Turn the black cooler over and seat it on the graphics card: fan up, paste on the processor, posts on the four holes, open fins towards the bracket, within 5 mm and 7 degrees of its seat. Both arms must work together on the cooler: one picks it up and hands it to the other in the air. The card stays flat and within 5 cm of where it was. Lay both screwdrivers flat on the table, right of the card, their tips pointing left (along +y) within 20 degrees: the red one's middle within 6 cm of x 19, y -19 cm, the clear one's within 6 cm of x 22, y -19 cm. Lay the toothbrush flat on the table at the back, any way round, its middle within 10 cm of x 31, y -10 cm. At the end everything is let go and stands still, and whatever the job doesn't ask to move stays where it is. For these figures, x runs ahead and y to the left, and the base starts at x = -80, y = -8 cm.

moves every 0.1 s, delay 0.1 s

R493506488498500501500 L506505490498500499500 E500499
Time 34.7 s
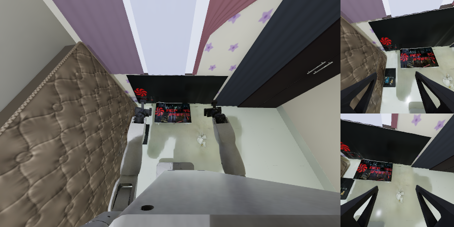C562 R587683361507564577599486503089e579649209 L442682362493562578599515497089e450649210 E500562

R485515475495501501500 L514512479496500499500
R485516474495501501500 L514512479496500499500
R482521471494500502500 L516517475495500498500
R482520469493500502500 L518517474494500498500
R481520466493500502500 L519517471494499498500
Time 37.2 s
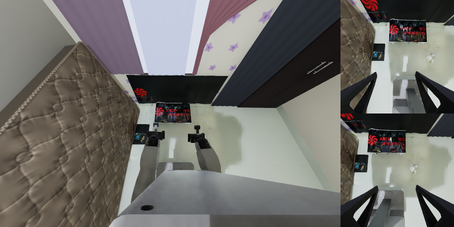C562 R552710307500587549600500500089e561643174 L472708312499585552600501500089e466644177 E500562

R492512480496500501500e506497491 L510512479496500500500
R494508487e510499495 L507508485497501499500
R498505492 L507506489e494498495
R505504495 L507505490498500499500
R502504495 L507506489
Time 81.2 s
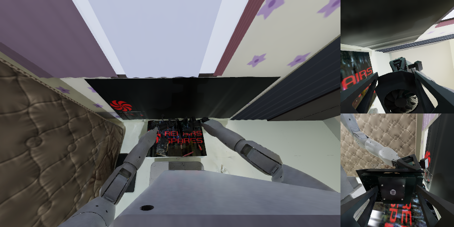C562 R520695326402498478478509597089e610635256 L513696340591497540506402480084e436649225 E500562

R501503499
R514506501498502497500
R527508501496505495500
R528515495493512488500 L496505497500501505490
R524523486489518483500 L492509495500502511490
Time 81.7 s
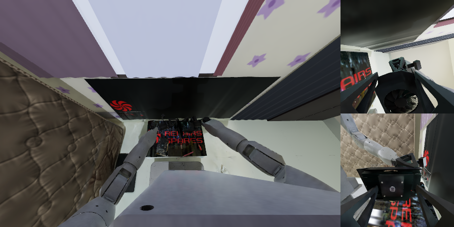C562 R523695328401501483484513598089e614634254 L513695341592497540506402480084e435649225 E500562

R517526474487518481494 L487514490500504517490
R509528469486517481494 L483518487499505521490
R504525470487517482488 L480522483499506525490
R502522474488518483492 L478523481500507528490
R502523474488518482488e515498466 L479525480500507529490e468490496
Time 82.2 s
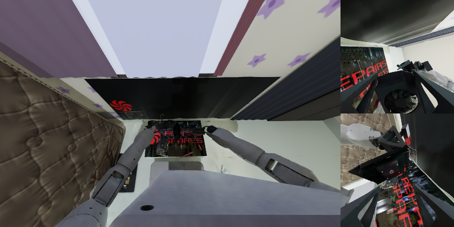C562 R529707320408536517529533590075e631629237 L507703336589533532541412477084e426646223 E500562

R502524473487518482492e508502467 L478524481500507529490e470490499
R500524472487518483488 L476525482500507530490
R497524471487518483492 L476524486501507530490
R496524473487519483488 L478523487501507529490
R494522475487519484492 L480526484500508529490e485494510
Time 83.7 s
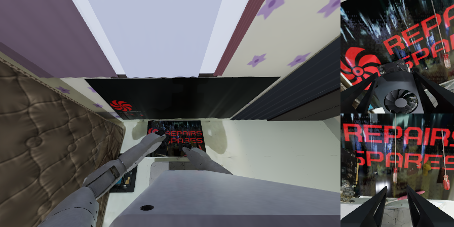C562 R527744294499598522600500505045e596649207 L483743316508598516591499458084e417642231 E500562

R500502498 L500502500e496499506
R505503499 L498501503
R503503499 L492501506
R502502499 L491502505
R502502499 L495502502
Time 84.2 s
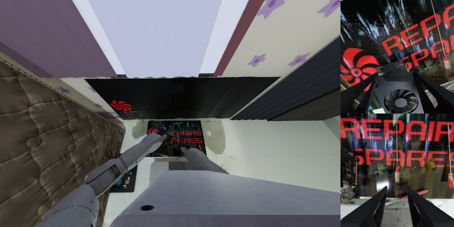C562 R527744293499598521600500505045e593649206 L485743316508598515591499458084e417642233 E500562

R501502499 L498502500
R501502499 L499502499
R500502499 L500502500
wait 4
L499505500501501500490
L498509500
L497511500
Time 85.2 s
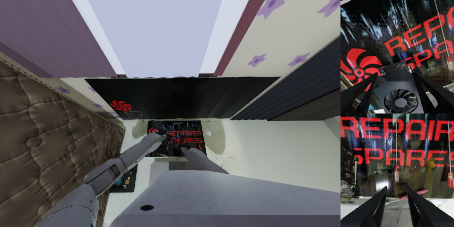C562 R527744293499598521600500505045e593649206 L484744316508598517590500457084e417641234 E500562

L497511500500501500490e493495515
L499509501e492494517
L498505505
L495504510
L497506505
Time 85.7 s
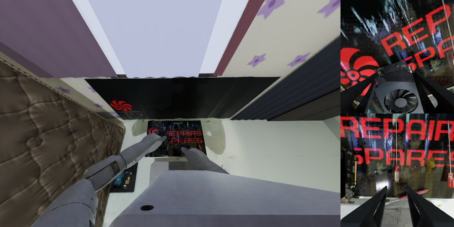C562 R527744293499598521600500505045e593649206 L484748315508598516590500456084e415640238 E500562

L500509499e498498510
L501506498e497498509
L501501502
L499499505
L499500503
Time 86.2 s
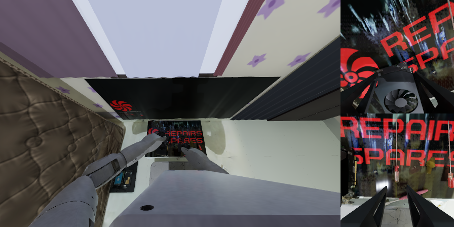C562 R527744293499598521600500505045e593649206 L484750315508598516590500456084e415639240 E500562

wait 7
L499502500
hold
L499502500
L499502500
hold
hold
hold
L500501500499501500490
hold
hold
Le498499506
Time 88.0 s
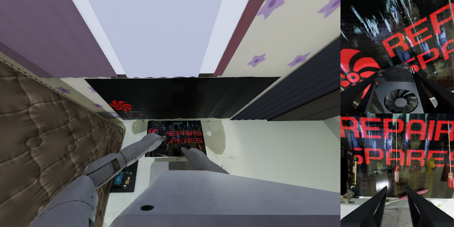C562 R527744293499598521600500505045e593649206 L483750316508598516590500456084e415639241 E500562

Le498499506
hold
hold
hold
L500502499
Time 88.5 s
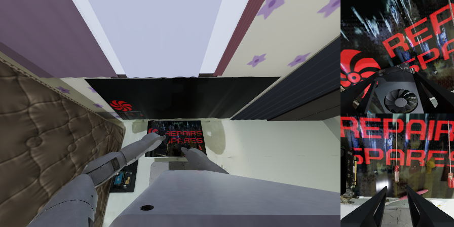C562 R527744293499598521600500505045e593649206 L483749316508598516589500455084e414638242 E500562

L500502499
hold
hold
L500502499
L500502499
L500502499
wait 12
R500514503 L500501500500500500514
R499526506 L500502500500500501508
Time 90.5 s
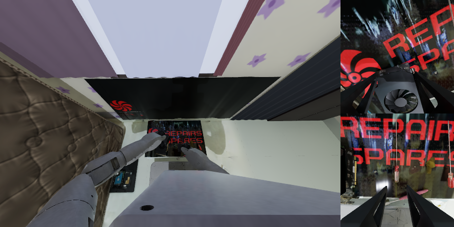C562 R527745293498598521600501506045e593650207 L483749316508598516590500455084e414638242 E500562

R501532508500500498500 L500502500500500500507
R498527510 Le497497510
R496520509e484505509 L503499505e498496514
R497515507e486504505 L503495514
R498509503500500500460 L505490517
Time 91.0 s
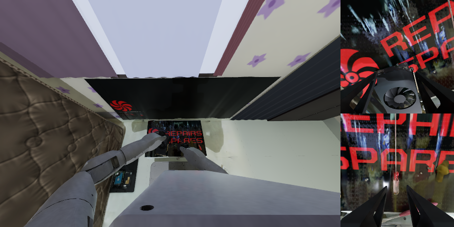C562 R527757296500598521600499505045e588651211 L484749317508598516589500455089e413636245 E500562

R498505500500500500460 L507488514
R498501501500500500469 L507481508e493493512
R499501501500500500485 L507472505e487490512
R500501501500500500485 L505463508
R499501501500500500485 L496465510
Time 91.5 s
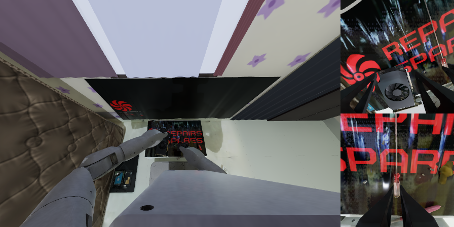C562 R527758296500598521600499505016e587651212 L488737321509598516589499455089e411634249 E500562

L497473506
R499493501 L499488500e489489513
R500486501 L500498498e492489517
R500487501 L498500503
R500490499 L497497511
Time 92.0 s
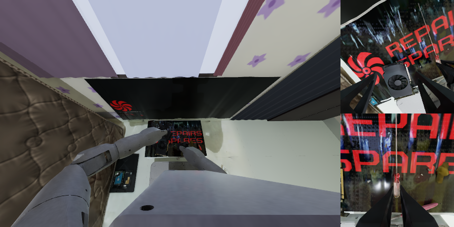C562 R525753297499598522600500505016e587651211 L487731321509599515589499455089e406629253 E500562

R502492498 L498500505
R503494497e499501490 Le496492514
R501493498e498501491 L500502499e496490517
R501494497 L498499504
R497493497 L498498508
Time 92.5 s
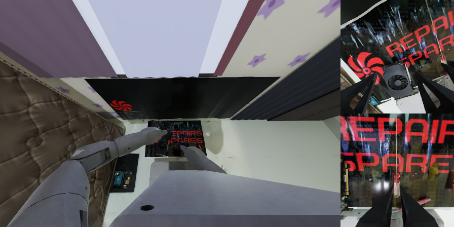C562 R527750297500598521600499505016e588651208 L487731321509599515589499455089e405627256 E500562

R499494498 L499502499
R500496499 L500505494e497492514
R501499499 L500504496e497492513
R501501498 L499500503
R501502498 L500496509
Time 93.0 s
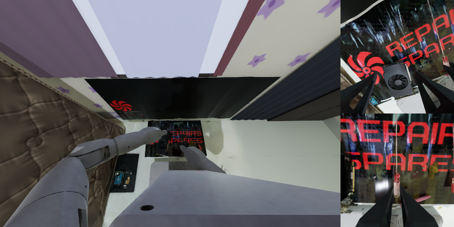C562 R526747297499598521600499505016e588651207 L487731321508599514589499455089e404625259 E500562

R501501498 L499502499
R501501499 L500506493
L500505494
L501502498
hold
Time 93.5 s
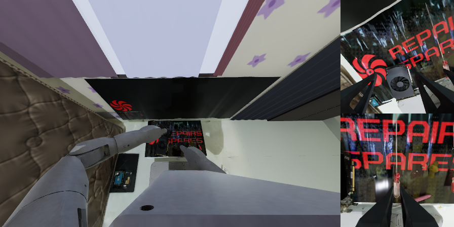C562 R526747296499598521600500505016e589650208 L486730323508598516589500455089e404624260 E500562

hold
hold
L500502499
L500502500
hold
hold
hold
L500502499
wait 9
R509497508500492500490
R517493517500484500490
R531492531501477499490
R542493543503474498490 Le499495510
R545495546503472498490e563475568 Le499494512
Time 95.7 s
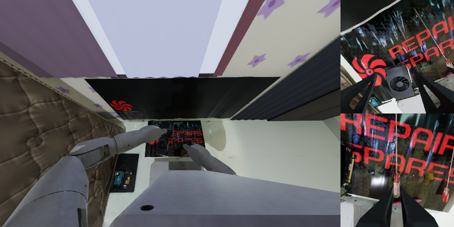C562 R532745302492598518594502533016e601647218 L487731321509598515589499455089e404624260 E500562

R545497545502471498490e559468573 L499499505
R547500544501467498490e555462577 L499497509
R551500548501463499490e551456582 L500501501
R559501555501459498490e546450586 L500503496
R567501562501455498490e541447588 L500504496e499495509
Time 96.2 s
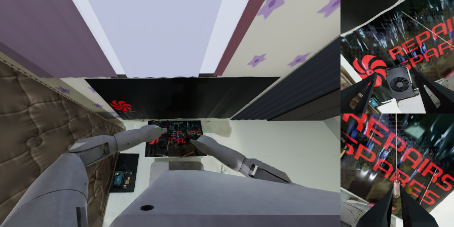C562 R540745312485598516578502563016e617638239 L487730323508598516589500455089e403622263 E500562

R574503565501451497490e533445588 L500502498e500495509
R579505567500447497490e525446586 L500499505
R584509570499444497490e514450583 L500498506
R590511572499441496490e503456579 L500502499
R591516571499442495490e489467571 L511505483500506499500
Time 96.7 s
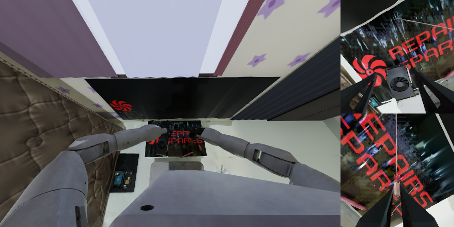C562 R551748325477596512548500588016e621629258 L487729323509598516590500455089e403621264 E500562

R590520568498444494490e475478563 L521506472502510498500
R577522557498455493490e467491549 L534505462503515496487
R555520542498468493490e462501534 L540504457503517494487
R528513524499482496523e472505518 L543506453503518494482e507516485
R506507509499494499523 L545506453503517494491e510520481
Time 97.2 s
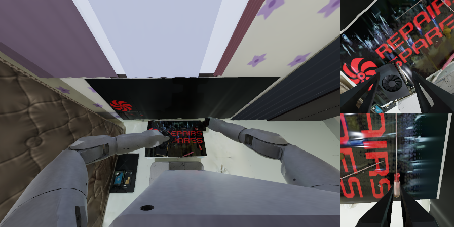C562 R577756345481598502499498600018e615624272 L499731309518596520576500435072e404622263 E500562

R493504497499498501520 L545509449502517494484
R497503497 L545511446502518494489
R502491498500499500508 L545510454503518495484e518521485
R506479498499500500508 L547509459503517495491e520524481
R511468500500500499522 L547515456503516495495
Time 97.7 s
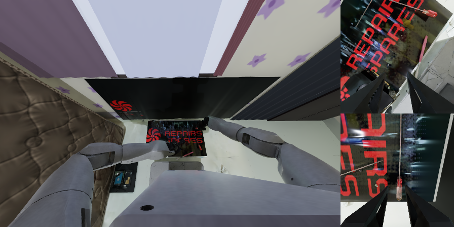C562 R573755343478598500497500600042e614623273 L517734291530593520555500417047e409629257 E500562

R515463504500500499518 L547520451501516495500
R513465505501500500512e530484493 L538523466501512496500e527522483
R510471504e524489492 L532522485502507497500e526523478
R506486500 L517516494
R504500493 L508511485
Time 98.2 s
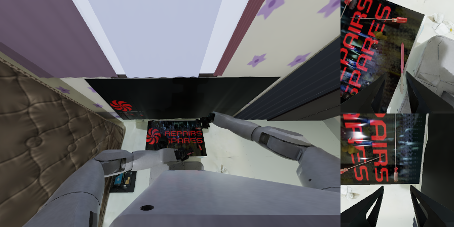C562 R578738346478598502498498600062e628616271 L533742279539590518538502408045e420638251 E500562

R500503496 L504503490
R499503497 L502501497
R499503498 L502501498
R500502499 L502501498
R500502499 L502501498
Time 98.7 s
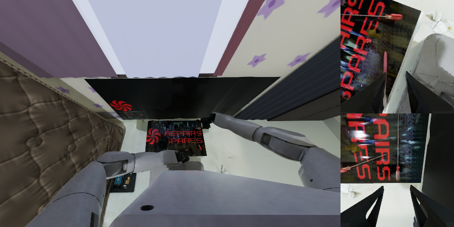C562 R579738344479598501497499600062e629615270 L534744275539591516538501407045e422639249 E500562

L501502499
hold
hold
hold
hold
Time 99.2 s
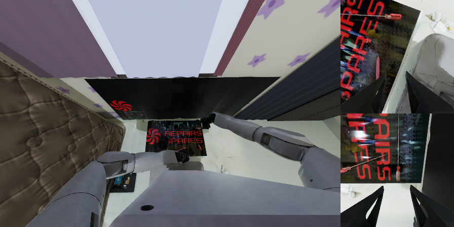C562 R579738344479598500497499600062e630615269 L535744275539591516538500407045e420639249 E500562

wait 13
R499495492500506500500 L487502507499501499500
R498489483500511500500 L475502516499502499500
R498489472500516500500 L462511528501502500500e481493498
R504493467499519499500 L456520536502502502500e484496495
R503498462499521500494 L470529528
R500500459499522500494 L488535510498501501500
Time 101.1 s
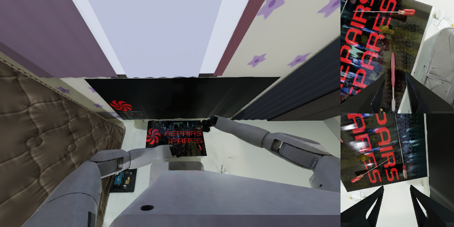C562 R577733334480598506525499597060e638614259 L522748288541590515534500406045e418637250 E500562

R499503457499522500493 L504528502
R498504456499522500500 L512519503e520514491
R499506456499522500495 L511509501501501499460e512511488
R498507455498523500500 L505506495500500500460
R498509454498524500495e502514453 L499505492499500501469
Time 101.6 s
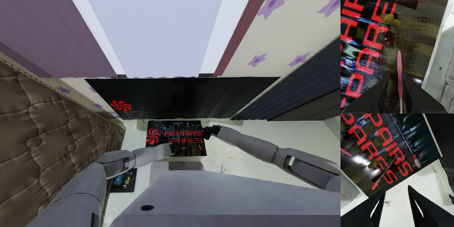C562 R576733317484598514559498581050e643618242 L525756289542590514533499406012e423640249 E500562

R497510452499525501500e500515451 L498504496500500500489
R497512450499526501500e497515449 L498504497500500500490
R496514446498528500500e495515448 L497504496499500501490
R496518447498528500500e491516450 L497495497
R493520448498528500500e488516452 L497486498e489499493
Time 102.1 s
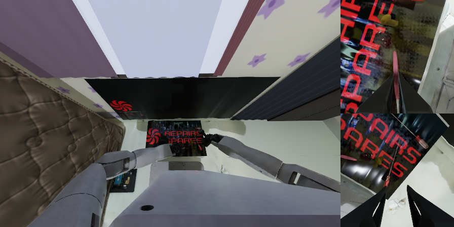C562 R577736303490598518583498556047e642622226 L525756289542590513533499406011e422640248 E500562

R493524455498524501500e486517461 L496477500e483497493
R493526463498519501500e485516471 L498471501
R494518477498509501500 L499481501
R498508494 L499493503
R503500507 L499500505
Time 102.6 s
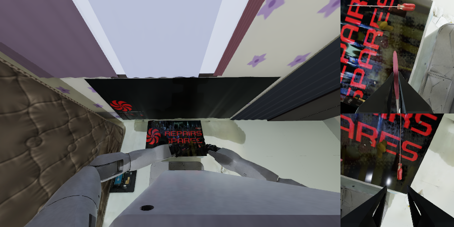C562 R573744288492598517594501535047e638627214 L524747286542590511532497405011e417638246 E500562

R504499508 L500500505
R503500506 L500500504
R503500505 L500500503
R502500504 L500500502
R501501503
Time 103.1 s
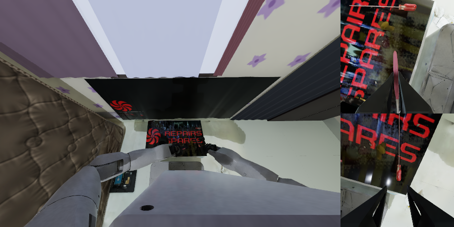C562 R574743289493598518594501535047e638627214 L524747287542590512532498405011e417638246 E500562

R500501501
L500502500
L500502500
R500502500
R500502500
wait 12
R500513503501500499500 L500497514500498500490
R500525506 L500493529500495500490
R498523505 L499493530501496500490
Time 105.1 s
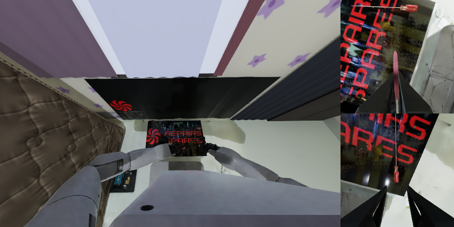C562 R576747292495598520594498534047e636628215 L523746291541590512535497407011e418638247 E500562

R494518502 L501495532502496500490
R495517503 L503499532500496500490
R499520505 L504500535500495500490
R499515503 L504500524500496500490
R497511501 L504499528501496500490
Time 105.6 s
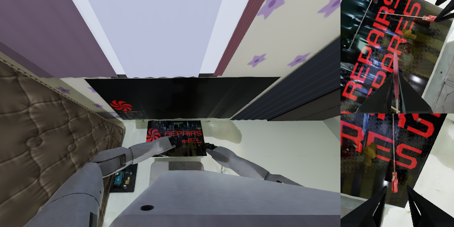C562 R575755294495598519594498534047e631632218 L523744307540590517543499410011e421638252 E500562

R498510500501500500500 L502503530500495500490
R498511500 L502504536500495500490
R498509499 L504501528500496500490
R497505499500500500460 L505501529500496500490e516505506
R498502500500500500460 L504504531500495500490e520506506
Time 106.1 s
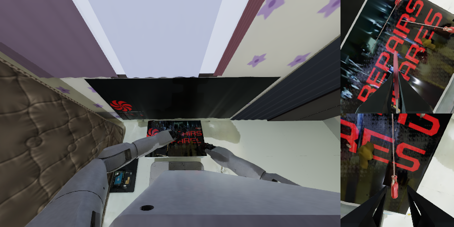C562 R575758294495598520594498533033e629634219 L523744322538590520550498413011e427638257 E500562

R499502500500500500468 L505506535500495500490
R499502499500500500484 L504506521
R499502499500500500484 L504506523500497500490
R499502499500500500484 L504507531501495499490
R499502499 L505509538501494500490
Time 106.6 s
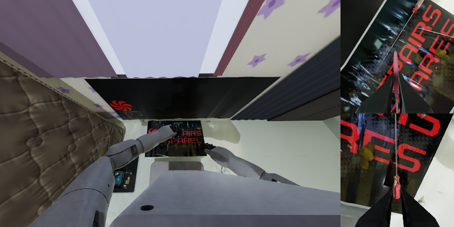C562 R575758294495598520594498533017e629634219 L522747336536591523557498418011e436639261 E500562

R499502499e502500504 L507505527501497499490
R499502499e502500504 L508508525500497499490
L506515527500496499490
L504518527500496501490
R501493499 L508515519
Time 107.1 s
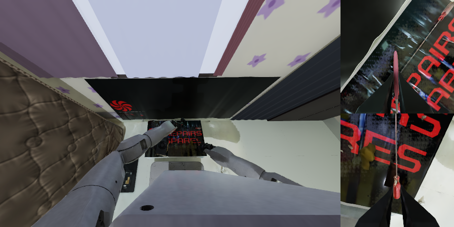C562 R574758294495598521594498534017e630633219 L521754350533591526563499422011e449638267 E500562

R501484499 L508516513500499499490
R500475499 L507512505500499499522
R501471499 L504507500500500500522
R500500500 L500500500500500500519 B500500500
R500500500 L500500500
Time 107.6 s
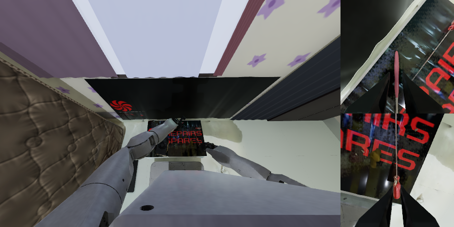C562 R574749295494598521594498533017e634631218 L524755355535590527564498423031e459637271 E500562

L503499499
R495493500 L501503498
L499503498
R502501500 L499503498
L499503497
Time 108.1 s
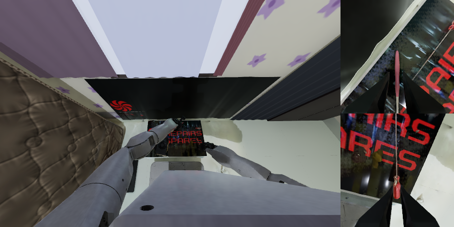C562 R573749295494598521594498534017e634631218 L525755355535590527564498423031e458637271 E500562

L500503497
L500503498
L500503499
L500502499
hold
L500502499
R498496507500492500490 L496490495
R498496507500492500490 L495487494
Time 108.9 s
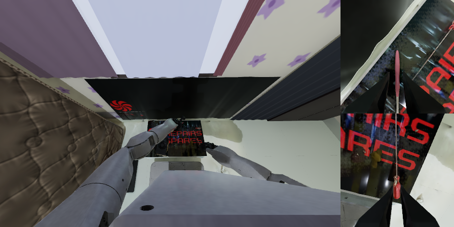C562 R573749294494598520593498536017e635630220 L525753354534590527564499423031e455637270 E500562

R500491515500487500490 L489477492
R499491523501478500490 L475478486500500501515
R499494519501483500490 L476482483500500500515
R501494527502482499490 L468483474500500501509
R499497527500475500490 L462482464500500501514
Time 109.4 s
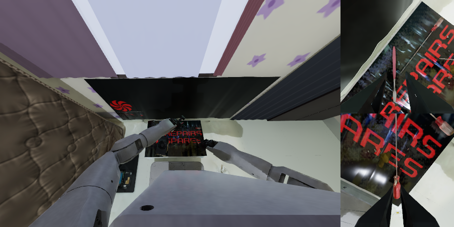C562 R571746300488598518579499561017e638626230 L518743348534590528564499423044e436637263 E500562

R498500527499468500490e504486549 L459479454500500499514e435497462
R500499538501466499490e500486554 L449484451500499500521e435494458
R500500543502463499490e496487556 L445488447499499501514e437491456
R499504544501460500490e489489557 L445491444499500501521e440487457
R497508542500457500490e483492557 L446492445499500501514e443483458
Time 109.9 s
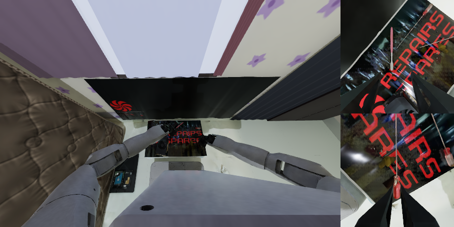C562 R570747307482598509546500589017e636622246 L501734328536589527563498423074e412634248 E500562

R495515541500458500490e474498554 L449492447499500501516e448480460
R495520541500460499490e467504549 L450493449499500501509
R496523534501472499490e467510534 L452496451500500500506
R494521525502487500490 L454497453
R492513507501496501522 L461499460
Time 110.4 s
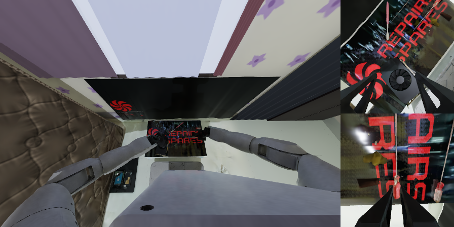C562 R569755320480598500500500600017e628622261 L482730306536589527563498423089e392625233 E500562

R498509495499498499522 L466500466
R501504496499500499520 L481500482
R502502499 L494500494
R504490499499500500508 L502500501
R506479498499500500508 L503499502
